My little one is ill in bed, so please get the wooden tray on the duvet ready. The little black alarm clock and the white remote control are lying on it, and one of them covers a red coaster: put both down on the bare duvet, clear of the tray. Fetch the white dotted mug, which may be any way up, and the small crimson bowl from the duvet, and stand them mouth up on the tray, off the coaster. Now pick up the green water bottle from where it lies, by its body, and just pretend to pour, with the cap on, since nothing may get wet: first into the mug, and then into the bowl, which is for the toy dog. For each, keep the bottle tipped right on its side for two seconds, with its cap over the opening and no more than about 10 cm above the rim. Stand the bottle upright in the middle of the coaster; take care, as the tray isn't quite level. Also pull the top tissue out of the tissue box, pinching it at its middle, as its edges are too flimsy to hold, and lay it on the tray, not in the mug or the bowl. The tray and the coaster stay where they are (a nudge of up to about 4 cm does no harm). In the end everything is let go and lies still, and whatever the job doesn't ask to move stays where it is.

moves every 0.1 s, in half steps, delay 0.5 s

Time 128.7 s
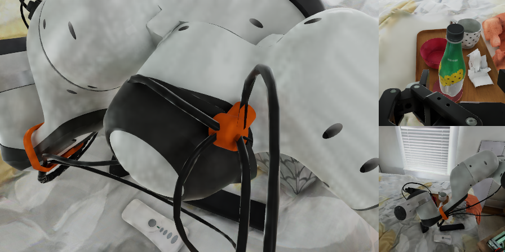C552 R442665418562552559568503426088e490576320

R499504503
R498504501
R498504501
R498504501
R497502502
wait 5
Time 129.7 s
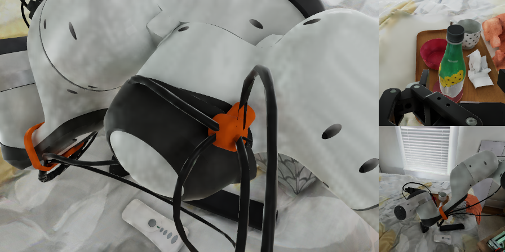C552 R442665419562551559567503426088e490576320

hold
hold
hold
hold
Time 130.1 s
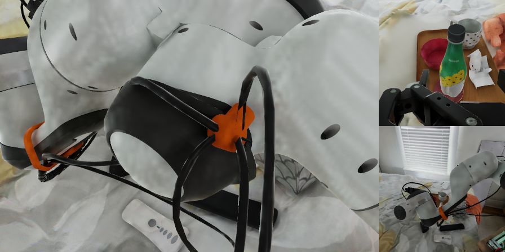C552 R442665419562551559567504426088e490576320

hold
hold
hold
hold
